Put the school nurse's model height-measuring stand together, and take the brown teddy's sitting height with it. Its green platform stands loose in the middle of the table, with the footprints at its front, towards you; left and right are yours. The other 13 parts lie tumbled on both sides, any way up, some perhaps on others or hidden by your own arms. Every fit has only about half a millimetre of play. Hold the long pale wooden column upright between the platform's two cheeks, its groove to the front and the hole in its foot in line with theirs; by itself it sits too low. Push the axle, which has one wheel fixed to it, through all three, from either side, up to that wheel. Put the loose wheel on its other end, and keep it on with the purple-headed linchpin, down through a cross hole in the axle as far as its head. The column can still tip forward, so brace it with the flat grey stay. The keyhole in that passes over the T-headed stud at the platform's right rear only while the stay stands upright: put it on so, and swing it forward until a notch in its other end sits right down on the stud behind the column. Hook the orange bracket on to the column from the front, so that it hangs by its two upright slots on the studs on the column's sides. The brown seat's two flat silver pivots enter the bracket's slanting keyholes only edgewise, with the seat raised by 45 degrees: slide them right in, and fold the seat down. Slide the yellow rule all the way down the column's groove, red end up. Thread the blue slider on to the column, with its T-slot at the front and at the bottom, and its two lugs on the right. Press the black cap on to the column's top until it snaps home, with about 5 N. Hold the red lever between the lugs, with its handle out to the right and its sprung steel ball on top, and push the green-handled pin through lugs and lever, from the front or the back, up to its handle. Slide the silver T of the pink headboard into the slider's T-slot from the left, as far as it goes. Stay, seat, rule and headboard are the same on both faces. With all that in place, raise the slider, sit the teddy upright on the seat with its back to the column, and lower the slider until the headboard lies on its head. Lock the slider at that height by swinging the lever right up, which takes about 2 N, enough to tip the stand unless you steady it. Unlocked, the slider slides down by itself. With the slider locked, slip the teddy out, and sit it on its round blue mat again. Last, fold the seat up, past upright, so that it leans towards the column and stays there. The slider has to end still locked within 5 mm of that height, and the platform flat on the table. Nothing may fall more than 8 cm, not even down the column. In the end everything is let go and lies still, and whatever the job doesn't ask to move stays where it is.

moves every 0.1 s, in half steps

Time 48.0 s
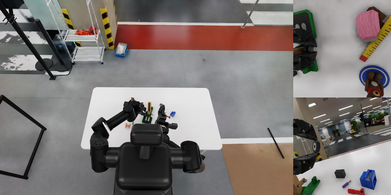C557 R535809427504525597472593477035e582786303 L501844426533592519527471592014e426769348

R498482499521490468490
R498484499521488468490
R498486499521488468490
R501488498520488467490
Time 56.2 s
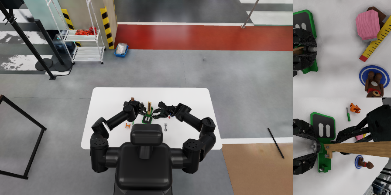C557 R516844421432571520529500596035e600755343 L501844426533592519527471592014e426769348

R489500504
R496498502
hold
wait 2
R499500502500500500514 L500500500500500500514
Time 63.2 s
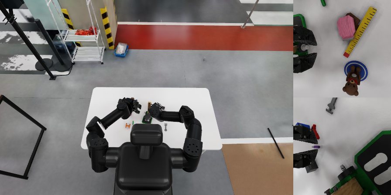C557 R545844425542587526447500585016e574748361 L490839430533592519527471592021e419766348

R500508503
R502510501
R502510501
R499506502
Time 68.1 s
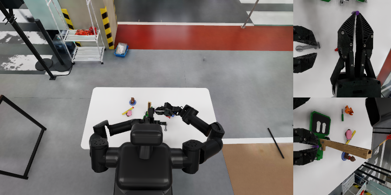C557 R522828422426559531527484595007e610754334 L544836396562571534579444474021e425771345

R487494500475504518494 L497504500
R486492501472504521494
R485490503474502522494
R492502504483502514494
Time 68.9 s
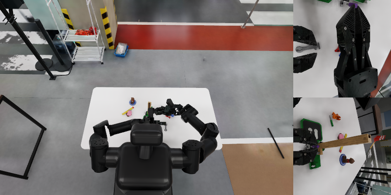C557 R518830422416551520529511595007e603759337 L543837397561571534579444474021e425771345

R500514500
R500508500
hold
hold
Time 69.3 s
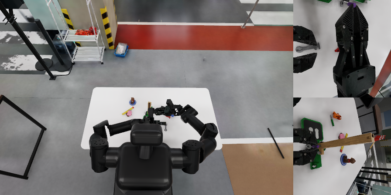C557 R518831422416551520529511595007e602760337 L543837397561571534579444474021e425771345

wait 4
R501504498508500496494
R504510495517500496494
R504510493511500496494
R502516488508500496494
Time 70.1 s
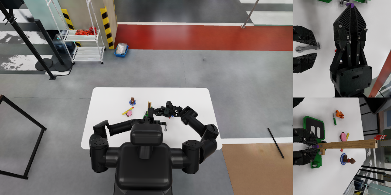C557 R518832422417551524529502596007e603760335 L543837396561571534579444474021e425771345

R498512490514498496494
R499514486512498495494
R501508490505500497494
R501502496
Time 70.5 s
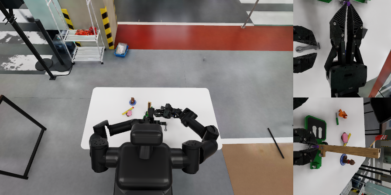C557 R518834420418551527528495596007e604761333 L543837396561571534579444474021e425771345

hold
hold
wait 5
R500502500
R500504500500502500494
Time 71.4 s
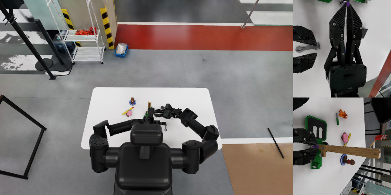C557 R518834420418551527529495596007e604761333 L543837396561571534579444474021e425771345

R500506500
R498506499
hold
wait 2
R498504499
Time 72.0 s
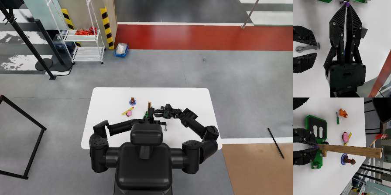C557 R518835420419551528529495595007e604761333 L543837396561571534579444474021e425771345

R498504499
R498504499
R500508500
R500512500
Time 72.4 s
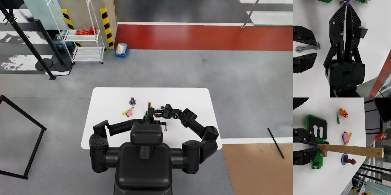C557 R518835420418551528529495595007e604761333 L543837396561571534579444474021e425771345

R501514498
R501512498
R501512498
R500514500
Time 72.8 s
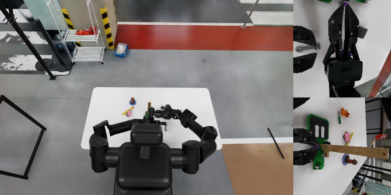C557 R518838420418551528529495595007e602762333 L543837396561571534579444474021e425771345

R500510500
R501504498
R501504498
R501504498
R501504498
R501504498
R501504498
R500500500
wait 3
R500500500500500500514
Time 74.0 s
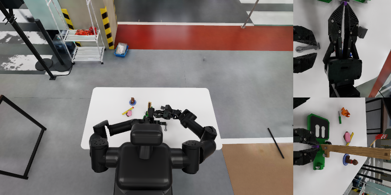C557 R518838420418551528529495595007e602763334 L543837396561571534579444474021e425771345

R500500500500500500509
R500500500500500500507
hold
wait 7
L490500499
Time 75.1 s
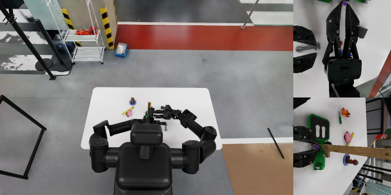C557 R518838420418551528529495595014e602763334 L543837396561571534579444474021e425771345

L480500502
L458500504
L441500505
R510494498 L431502507
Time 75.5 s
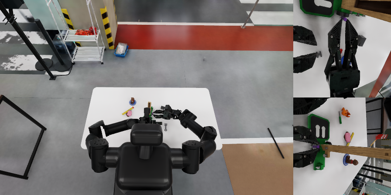C557 R518838420418551528529495596014e602763333 L533838397561572534579445474021e417770343

R519488495 L435498508
R533482491497504497500 L454496508
R537482487493508496500 L471496507
R533488483488518493508 L490494502
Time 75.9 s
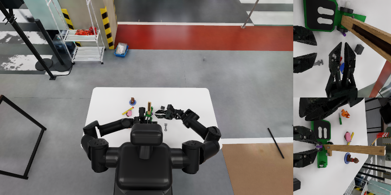C557 R523835419421553530534498594015e608759331 L524838398561572534579445475021e411767342

R525494479483524489508 L497496503
R518490473481524489506 L504494501
R519488477479526488500 L503494503
R521490478480526486500 L502496501
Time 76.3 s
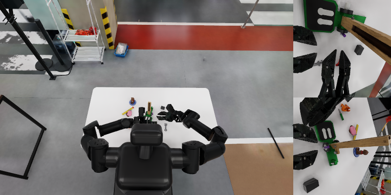C557 R528835414433565535552508585021e614754327 L524838398561572533579445474021e410767341

R518488479480524486500 L503496503
R519488477480524486500 L502496501
R520488480482526487500
R518488479482526487500
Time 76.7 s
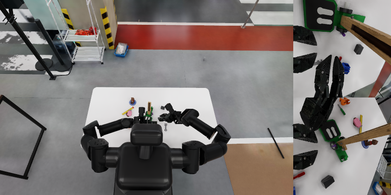C557 R532834409446576536568514572021e616751327 L525838398561572534579444474021e410767342

R514490478479526488500
R512490479479526488500
R511490481482526487500e482518509
R517490480482526487500e481520507
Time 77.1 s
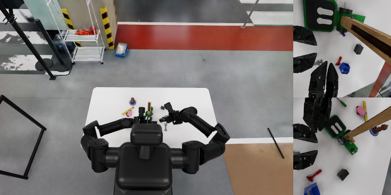C557 R536833404462586533583516554021e614753329 L524838398561572534579444474021e410767342

R514492478479526490500
R517496480479526488500
R517498480479526488500
R515496479479526488500
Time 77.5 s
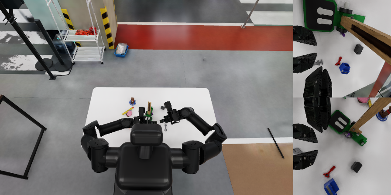C557 R539832399474593526592515537021e611755331 L524838398561572534579444474021e410767342

R519496477479526488500
R516498477479526488500
R518498476479528488500
R518498476479526488500
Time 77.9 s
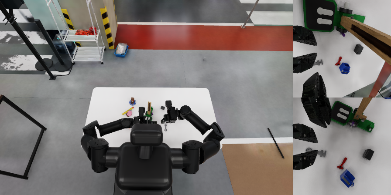C557 R544831394488598513599510513021e608756333 L524838398561572534579444474021e410767342

R518498476480526486500
R515504479482524487500
R512510479482522490500e499484517
R509520486488512493500e504478517
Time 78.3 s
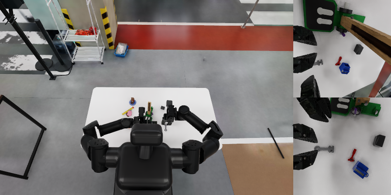C557 R546832390497600502600503495021e607756335 L524838398561572534579444474021e410767342

R512524495495504493500
R508524496
R503520497
R500520494497502500500e505484509
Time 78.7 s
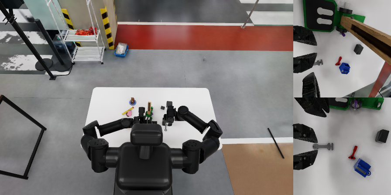C557 R546836389498600500600502493021e607755337 L524838398561572534579444474021e410767342

R500514494e508478512
R511510499
R507512501
R506516500
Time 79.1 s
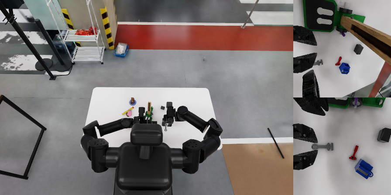C557 R547838389499600500600501493021e607752338 L524838398561572534579444474021e410767342

R503512497
R500506494e503488505
R501504496e505488507
R506500500
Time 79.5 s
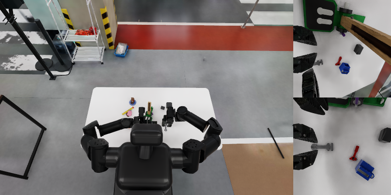C557 R547840389499600500600501493021e607751339 L524838398561572534579444474021e410767342

hold
hold
hold
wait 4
R498510499
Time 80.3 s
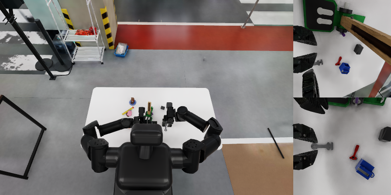C557 R547840389499600500600501493021e607751339 L524838398561572534579444474021e410767342

R498520499503498500500
R501518498
R498516496
R497514500
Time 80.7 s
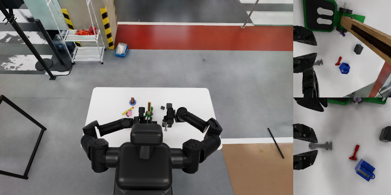C557 R548843389499600501600501494021e607752339 L524838398561572534579444474021e410767342

R498518499e496496507
R498512499e499492507
R502508501
R502510504
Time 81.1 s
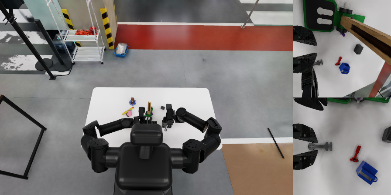C557 R547845389499600501600501494021e607751340 L524838398561572534579444474021e410767342

R502512501
R497512500
R497508500
R498504499
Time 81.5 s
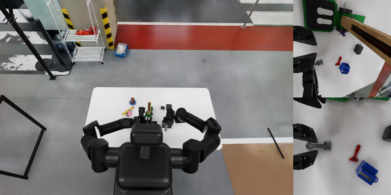C557 R547846389499600501600501494021e606752340 L524838398561572534579444474021e410767342

R498502499500500500479
R498502499500500500479
R497502500500500500485
R497502500500500500490
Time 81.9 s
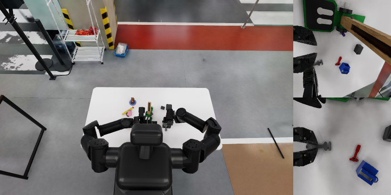C557 R547846389499600501600501494010e607752340 L524838398561572534579444474021e410767342

R497502500500500500490
R500502500500500500490
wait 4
R502488504
R503472505
R504454508500496500490
R502444510502492501490
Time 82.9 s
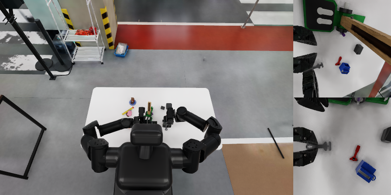C557 R547842389499600499600501495010e607750340 L524838398561572534579444474021e410767342

R499462510503482500490
R499484510503472500490
R498496509500466500490
R501498508500464500490
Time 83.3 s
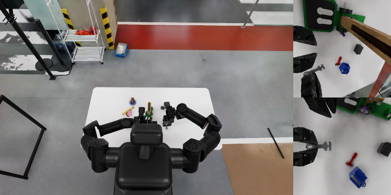C557 R547838390499600500599501517010e606748344 L524838398561572534579444474021e410767342

R498496512503462500490
R499496510501462498490
R498496509500462500490
R498496512500464500490
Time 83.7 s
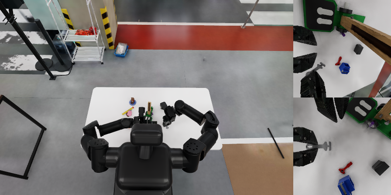C557 R547838391499600500590501543010e602746348 L524838398561572534579444474021e410767342

R498496512501464498490
R496494515503464500490
R493492512502464501490e485474524
R493492512502462501490e488468524
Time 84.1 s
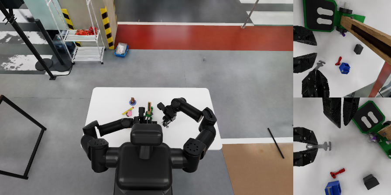C557 R547839393498600500576501565010e598743352 L524838398561572534579444474021e410767342

R499494507501460498490
R499498502501462498490
R499498504500462500490
R502496504500460500490e500448518
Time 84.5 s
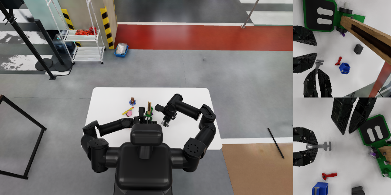C557 R546839393498600499555502583010e597738355 L524838398561572534579444474021e410767342

R501494508501460498490e500440521
R511496509503462497490
R505496507503462497490
R503498503501462498490
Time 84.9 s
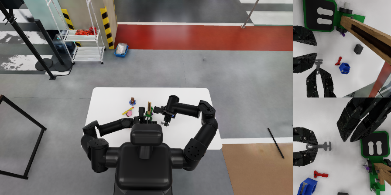C557 R547839395499600500530500595010e597729358 L524838398561572534579444474021e410767342

R500498503501462498490
R500498503500462497490
R499498504500462497490
R500498506501462498490
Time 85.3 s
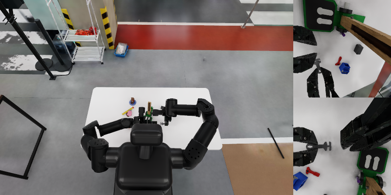C557 R546839396499600500503500600010e597723359 L524838399561572534579444474021e410767342

R502500504500462500490
R505500504500462500490
R506500505501462498490
R505500504500464497490
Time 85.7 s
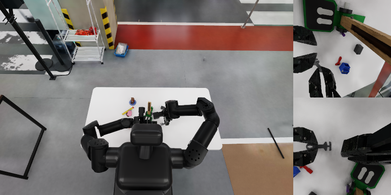C557 R546839397499600500475500597010e597719360 L524838399561572534579444474021e410767342

R502498504498464499490
R501498508500464500490
R505498509501464498490
R505500507501464498490
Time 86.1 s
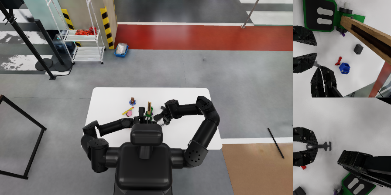C557 R546839398500600500450500586010e596716360 L524838399561572534579444474021e410767342

R504500508501464498490e504496498
R505500509501464498490e504498498
R504500508500466500490
R506500508500468500490
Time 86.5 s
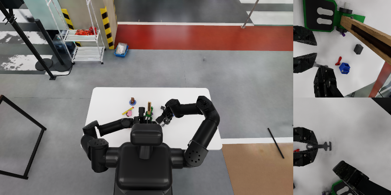C557 R546840398500600500429500570010e596715360 L524838399561572534579444474021e410767342

R504506508500478500490
R502512507501488498490
R500516503501492498490
R499512502
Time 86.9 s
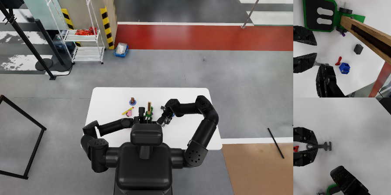C557 R546842399501600500422501563010e595716361 L524838399561572534579444474021e410767342

R500510503
R500512503
R499514502
R500510500
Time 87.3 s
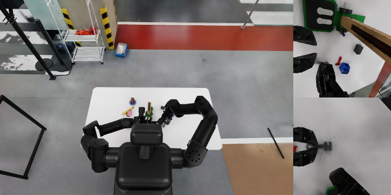C557 R547844399501600500422501563010e594717362 L524838399561572534579444474021e410767342

hold
hold
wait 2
R497502503
R497506503498500499490
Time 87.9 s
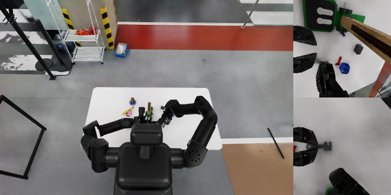C557 R547845400501600500422501563010e594717362 L524838399561572534579444474021e410767342

R497510503497502497490
R497510503497502497490
R496504502
hold
